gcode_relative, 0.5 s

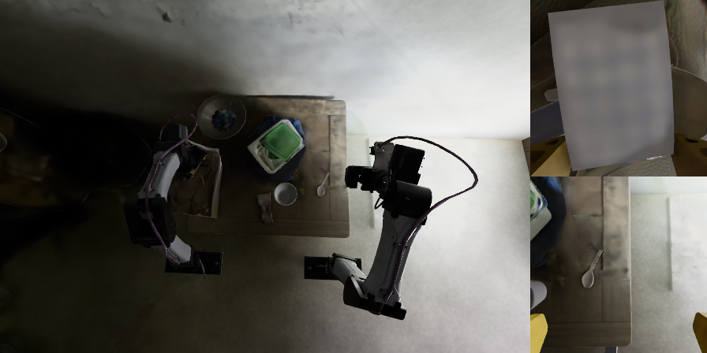R 280 -304 303, 46 0 -89, -1 -100 0, 94. L 365 272 64, 14 -9 -99, 84 -52 17, 64. Camera 59 -27 1050, 26 3 -96, 4 -100 -2

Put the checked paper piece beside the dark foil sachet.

T2 G91 G1 X-2.5 Y-0.2 Z40.1 A0.4 B-6.7 C-0.3 S57.8
